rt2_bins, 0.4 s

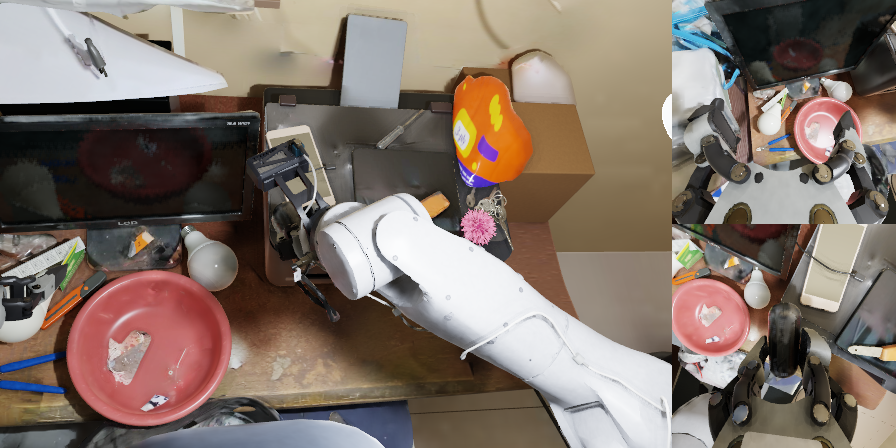R 514 -101 267, 47 21 -86, 47 -88 4, 39. L 461 244 305, 82 -12 -56, -15 -99 -1, 121. Camera 144 5 1037, 44 -18 -88, -8 -98 16

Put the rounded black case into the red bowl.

0 107 163 108 127 131 160 255 128 128 128 128 128 128 0
